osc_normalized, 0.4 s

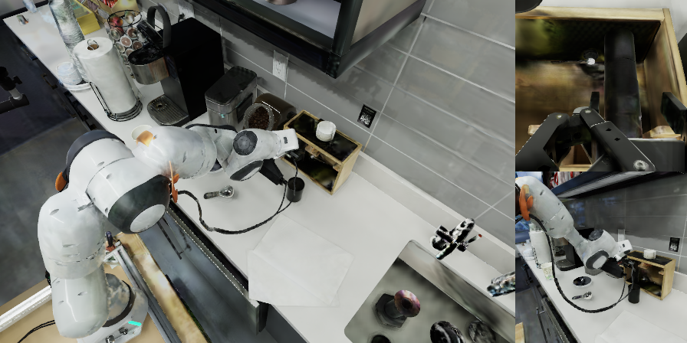R 750 27 132, 72 9 -69, -13 99 0, 62. Camera 201 -421 956, 37 45 -81, 77 -64 0

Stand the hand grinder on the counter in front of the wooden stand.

[0.149, 0.013, -0.087, 0.016, -0.080, 0.015, -0.53]
